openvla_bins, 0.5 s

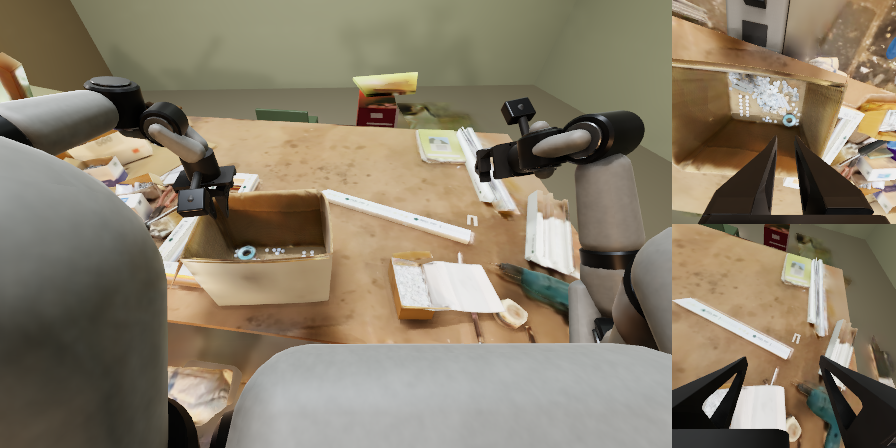R 366 -133 569, 12 -9 99, 98 -16 -14, 89. L -245 -23 535, 1 75 66, -98 12 -12, 21. Base. Camera 659, 0 -70 -72

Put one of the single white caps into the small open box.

128 128 128 128 128 128 253 128 128 128 128 128 128 64 148 125 128
